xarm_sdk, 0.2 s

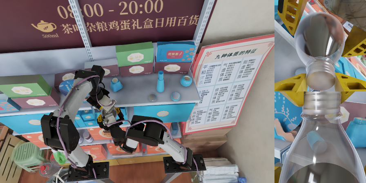R 283 139 49, 94 34 3, 33 -93 13, 86. L 294 155 124, 3 -8 -100, -74 67 -8, 27. Camera -153 -19 867, 57 -2 -82, -7 -100 -3
right.set_servo_cartesian([282.6, 138.5, 49.3, 79.2, -82.2, 120.6])
right.set_gripper_position(774)
left.set_servo_cartesian([293.9, 155.3, 124.2, -175.7, -2.5, -132.0])
left.set_gripper_position(248)

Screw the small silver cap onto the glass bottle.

right.set_servo_cartesian([282.6, 138.7, 54.0, 71.9, -82.7, 127.9])
right.set_gripper_position(404)
left.set_servo_cartesian([291.0, 153.3, 125.5, -175.7, -4.0, -131.4])
left.set_gripper_position(226)
